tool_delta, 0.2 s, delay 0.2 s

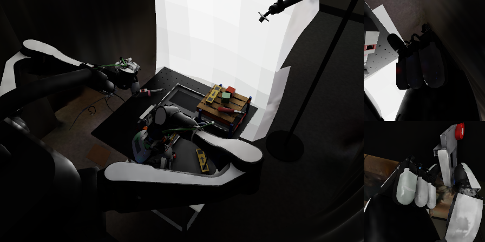R -64 851 534, 44 85 -30, 88 -47 -6, 27, tips 37 97 70, 38 45 75, 23 74 6, 39 72 -7, 54 70 -19. L -208 852 892, 49 86 11, -24 1 97, 40, tips 35 -107 75, 36 -41 78, 19 -74 13, 34 -73 -1, 49 -73 -14. Camera 899, 0 77 64, 100 0 0

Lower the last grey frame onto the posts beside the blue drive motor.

R500501500500500500473t500493498i500507497 L500500500500500500506t500501500i500499500l500500500
